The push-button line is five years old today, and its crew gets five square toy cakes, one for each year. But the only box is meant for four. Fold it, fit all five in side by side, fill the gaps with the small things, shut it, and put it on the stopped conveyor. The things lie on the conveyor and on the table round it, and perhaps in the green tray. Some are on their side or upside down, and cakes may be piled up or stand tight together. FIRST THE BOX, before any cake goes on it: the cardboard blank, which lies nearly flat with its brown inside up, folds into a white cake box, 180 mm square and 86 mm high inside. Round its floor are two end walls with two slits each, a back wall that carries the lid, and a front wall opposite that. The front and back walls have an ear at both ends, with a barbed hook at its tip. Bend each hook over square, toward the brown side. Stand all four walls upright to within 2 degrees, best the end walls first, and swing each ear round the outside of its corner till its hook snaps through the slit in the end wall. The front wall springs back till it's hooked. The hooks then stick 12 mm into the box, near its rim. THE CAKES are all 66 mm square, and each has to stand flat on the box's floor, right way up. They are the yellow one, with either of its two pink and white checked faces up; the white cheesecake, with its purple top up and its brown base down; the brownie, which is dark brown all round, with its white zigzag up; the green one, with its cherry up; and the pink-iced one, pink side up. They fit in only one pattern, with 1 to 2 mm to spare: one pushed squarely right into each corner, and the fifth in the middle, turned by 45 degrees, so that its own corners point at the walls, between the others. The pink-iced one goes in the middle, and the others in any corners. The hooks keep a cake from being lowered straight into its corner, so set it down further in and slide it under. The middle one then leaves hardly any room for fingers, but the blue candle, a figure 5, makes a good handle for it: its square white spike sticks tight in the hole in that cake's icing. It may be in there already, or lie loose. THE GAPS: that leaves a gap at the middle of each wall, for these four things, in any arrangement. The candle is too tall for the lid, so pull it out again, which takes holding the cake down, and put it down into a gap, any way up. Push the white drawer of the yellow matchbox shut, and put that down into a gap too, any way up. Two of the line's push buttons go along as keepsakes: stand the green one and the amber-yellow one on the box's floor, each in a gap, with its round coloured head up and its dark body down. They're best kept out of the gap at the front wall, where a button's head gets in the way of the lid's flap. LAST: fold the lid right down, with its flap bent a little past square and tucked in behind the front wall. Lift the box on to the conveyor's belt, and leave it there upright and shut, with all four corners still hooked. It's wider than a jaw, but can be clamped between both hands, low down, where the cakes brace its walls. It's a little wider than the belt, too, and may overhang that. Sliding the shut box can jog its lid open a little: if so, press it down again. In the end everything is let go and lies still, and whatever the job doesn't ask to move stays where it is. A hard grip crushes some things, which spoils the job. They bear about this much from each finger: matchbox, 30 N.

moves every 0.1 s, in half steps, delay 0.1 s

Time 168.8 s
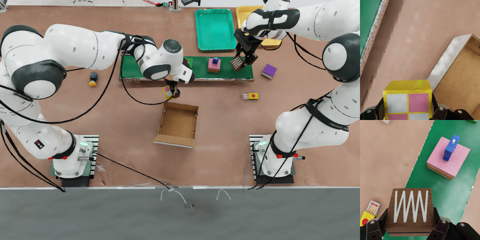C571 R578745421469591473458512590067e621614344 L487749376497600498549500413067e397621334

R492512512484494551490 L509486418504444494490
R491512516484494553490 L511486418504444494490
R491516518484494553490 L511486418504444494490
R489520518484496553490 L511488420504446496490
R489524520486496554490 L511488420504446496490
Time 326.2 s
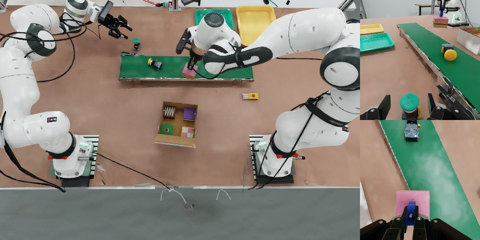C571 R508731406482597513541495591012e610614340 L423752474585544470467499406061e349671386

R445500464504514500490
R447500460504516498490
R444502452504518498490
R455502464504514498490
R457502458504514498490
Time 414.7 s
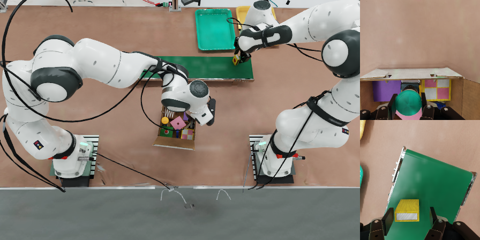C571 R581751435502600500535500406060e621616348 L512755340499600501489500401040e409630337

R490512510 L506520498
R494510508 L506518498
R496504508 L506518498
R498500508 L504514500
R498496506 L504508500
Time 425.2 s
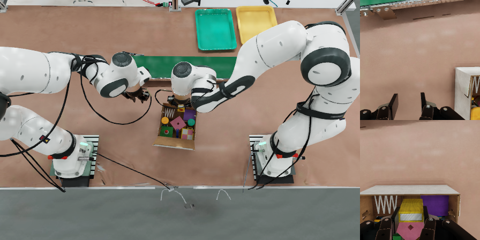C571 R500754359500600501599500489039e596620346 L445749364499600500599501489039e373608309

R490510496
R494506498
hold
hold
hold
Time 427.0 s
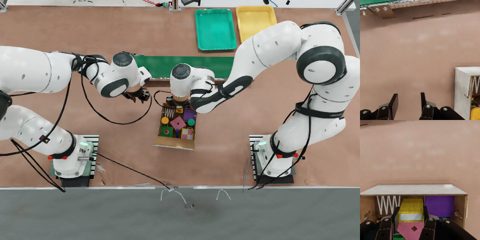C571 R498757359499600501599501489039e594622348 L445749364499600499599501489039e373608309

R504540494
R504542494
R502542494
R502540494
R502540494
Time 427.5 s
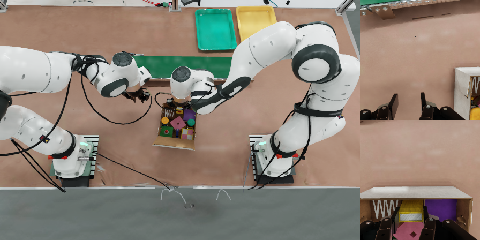C571 R498762359500600501599501489039e592624350 L445749364499600500599500489039e373608309

R500538494
R500530494
R500528494
R500528496
R498528498
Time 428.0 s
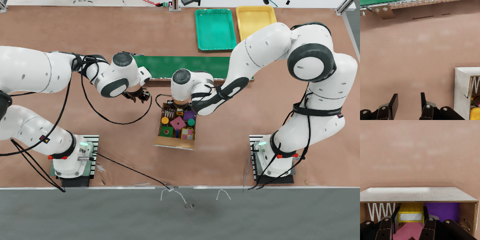C571 R499765358500600501599501489039e591626352 L445749364499600500599500489039e373608309

R498530496
R498530496
R498530496
R496526496
R496520496
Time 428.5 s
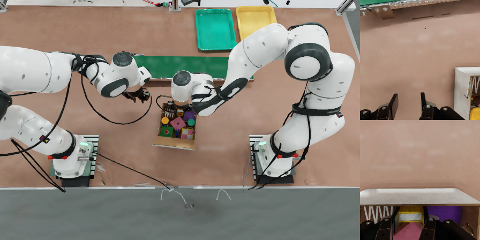C571 R499768358500600501599501489039e590627353 L445749364499600500599500489039e373608309

R496516498
R496512498
R496512500
R496512500
R496512500
R496510498
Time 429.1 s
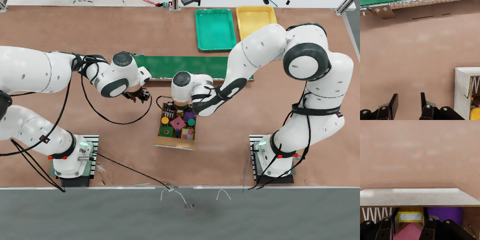C571 R499769358500600501599501489039e589628354 L445749364499600499599500489039e373608309

R496506498
hold
hold
hold
hold
R502500500500498498511
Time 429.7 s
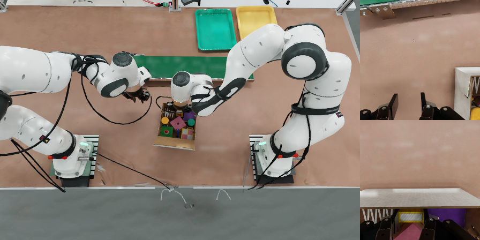C571 R498770358499600500599501489039e589629355 L445749364499600500599500489039e373608309

R502500500500498498511
R502500500500498498510
hold
R502498502
R504498504
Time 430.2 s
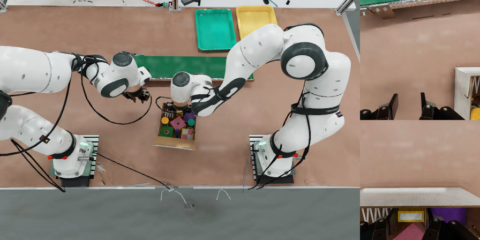C571 R498771358500600500599500489050e588629355 L445749364499600500599500489039e373608309

R502498502
hold
hold
hold
R502470500
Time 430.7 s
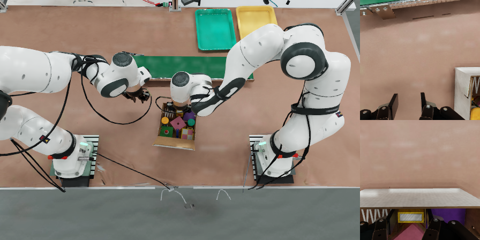C571 R498770358500600500599500489050e589628354 L445749364499600500599500489039e373608309

R502444500
R502418500
R508400500
R523400483498500500500
R537408465496500500500
R554440440492502500489
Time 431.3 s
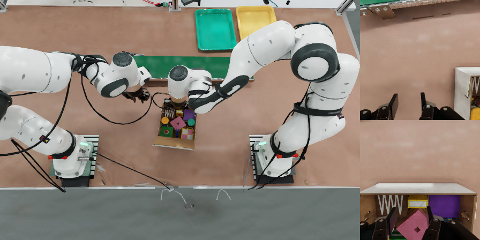C571 R496756356499600499599501490050e594623350 L445749364499600500599500489039e373608309

R571470424490502500489
R579492417490502500491
R566502440494502502500e531460427
R562504444494502502500e529462421
R562502442494502504500
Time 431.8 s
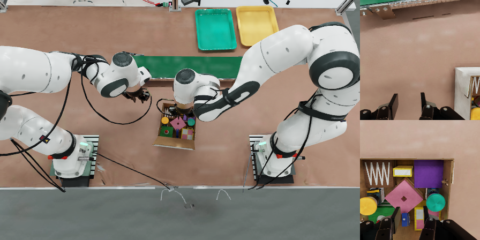C571 R504753341500600491599499490039e599616340 L445749364499600500599501489039e373608309

R562500434494502504500
R556500458
R559504462502502502500 L520502497
R560506456500504502500 L538504493
R564508448498504502500 L558506490
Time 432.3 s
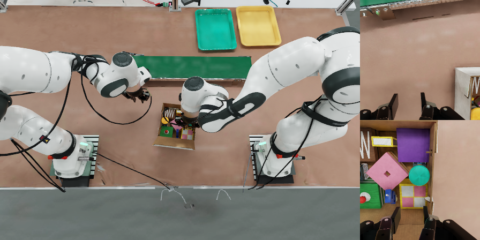C571 R510752326499598481600499490039e602612328 L445749364499600501599501488039e374608310

R555512474506504502500 L558508488
R544514508514504500500 L579516485
R531510525516504499500 L595526483494498500500
R519508525510504500500 L587528485492496500500
R513506518506504500500 L593532483490496500500
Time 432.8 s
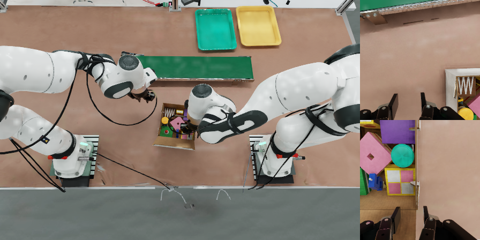C571 R516752320499598482600500491039e604610313 L454747363499600504599501488039e376608312

R513506516 L591534485490496500500
R513508516 L587532485490496500500
R511506516 L571528484490496500500
R509504516 L565526484490498500500
R504502512 L557524486492498502500
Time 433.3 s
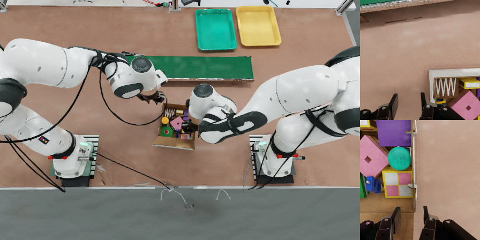C571 R517753321499598482599499489039e604610311 L464749362500600503599500488039e381610319

R500500506 L554524488492496502500
L551522486492496502500
L547524486490496502500
L542524487490496504500
L540522487492496504500
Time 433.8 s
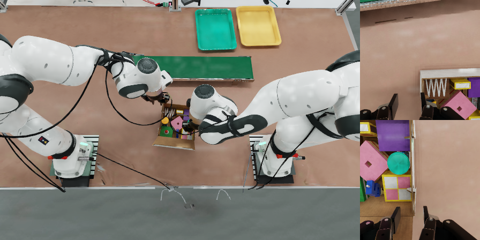C571 R517753323498599484599500489039e604610308 L470750362501600503599499488039e384612322

L540522487492496504500
L536522487492496504500
L530522487492496504500
L524522489492496504500
L520520491492496504500
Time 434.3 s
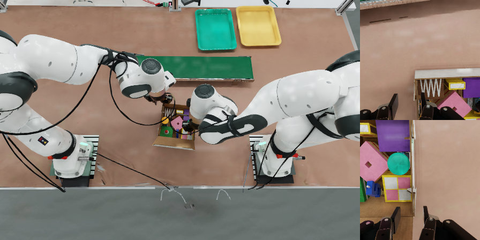C571 R517753323498599484599500489039e604610308 L473750361501600503599499488039e385613324

L518520491492496504500
L518518491492496504500
L518518491492498502500
L514518492494498502500
L508514494
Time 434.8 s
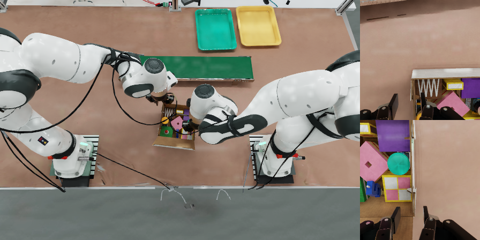C571 R517753323498599484599500489039e604610309 L475752361500600501599500489039e387614326

L502506496
hold
L496494500
L494492502
L494492502
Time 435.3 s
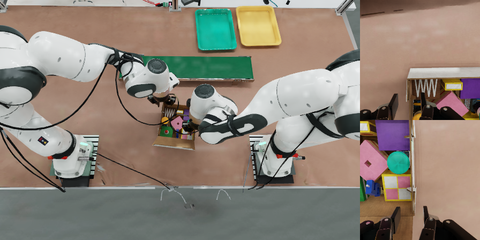C571 R517753322498599483599500489039e604610309 L476754360500600499599500489039e389615329

L494494502
L494494502
L494494502
L494494502
L494494502
L494494502
L492496500
L494498500
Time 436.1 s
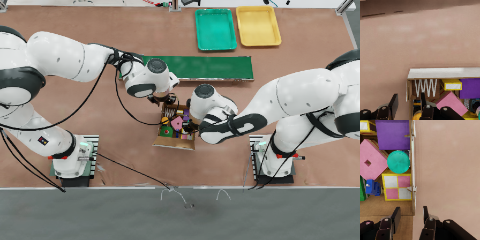C571 R517753322498599483599500489039e604610309 L476753360500600500599500489039e388614328

L494502500
L496502500
hold
hold
hold
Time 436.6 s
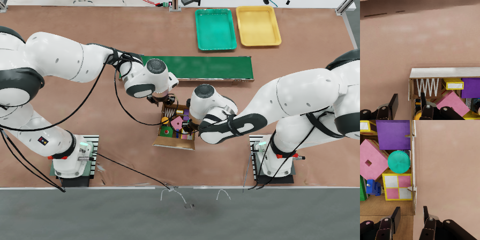C571 R517753322498599483599500489039e604610311 L475753360499600500599501489039e388614327

hold
R502510502 L502510500
R502518502 L502518500
R502528500 L502526500
R502534492 L504534502
R503538484490502502500 L508540502
R505540480488502502500 L510544502
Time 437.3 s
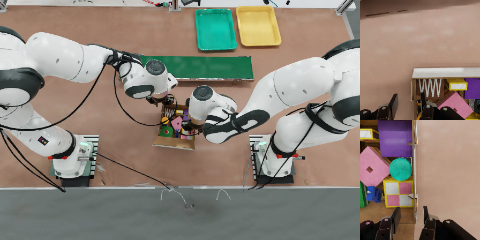C571 R517756325498599487599500489039e603611320 L473754360499600501599502490039e388614328

R507540480492500502500 L514548502
R507536480 L516548503
R507532480 L518546501
R509528484 L518544501
R508528486 L518542501
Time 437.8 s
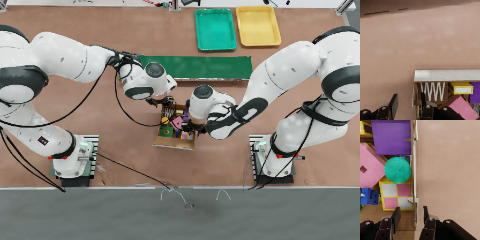C571 R517761324497598482599501489039e601613333 L473759360499600501599501490039e389616330

R508528488 L518542501
R508522488 L518538499
R508518488 L518532499
R508512488 L520528497
R508510490 L520524499
